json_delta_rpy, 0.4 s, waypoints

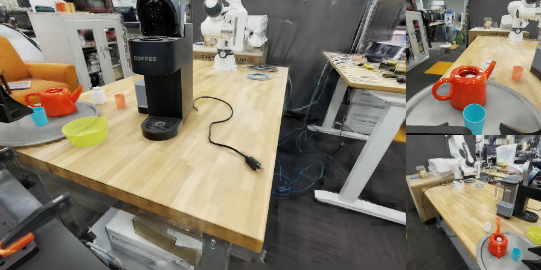R 295 315 72, 94 34 -9, 34 -94 1, 74. Camera 130 -445 323, 73 46 -51, 54 -84 2

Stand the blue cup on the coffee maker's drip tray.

{"arm": {"position": {"x": 53.0, "y": 20.7, "z": -38.7}, "rotation": {"roll": -0.2, "pitch": 0.1, "yaw": 0.0}, "grip": 0.99}}
